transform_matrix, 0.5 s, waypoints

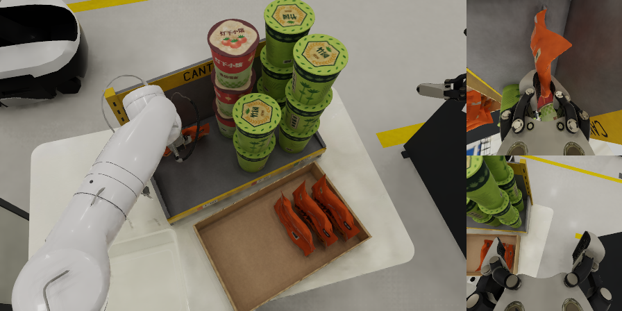R 492 -438 407, 79 21 -57, 25 -97 0, 125. L 647 77 165, 36 -13 -92, 92 18 33, 16. Camera 196 63 897, 44 -13 -89, -28 -96 0
right matrix: 0.557 0.250 0.792 0.492 0.141 -0.968 0.206 -0.438 0.819 -0.004 -0.574 0.407; gripper: 0.125
left matrix: -0.126 0.924 0.360 0.647 0.974 0.184 -0.132 0.077 -0.188 0.334 -0.924 0.165; gripper: 0.016

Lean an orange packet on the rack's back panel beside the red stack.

right matrix: 0.556 0.251 0.793 0.492 0.141 -0.968 0.207 -0.438 0.819 -0.004 -0.573 0.407; gripper: 0.126
left matrix: -0.126 0.925 0.359 0.647 0.974 0.184 -0.134 0.076 -0.190 0.332 -0.924 0.166; gripper: 0.040
